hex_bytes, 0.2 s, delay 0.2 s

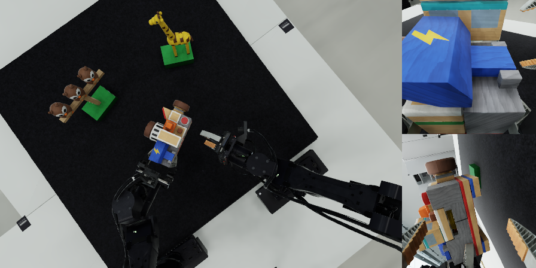R 20 658 18, -86 26 43, 15 95 -28, 90. L -111 660 -28, 38 32 87, 91 1 -41, 62. Camera 833, 0 100 6, 100 0 0

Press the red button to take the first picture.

81084A84C7F37FB8110138057FF8008008008008B4
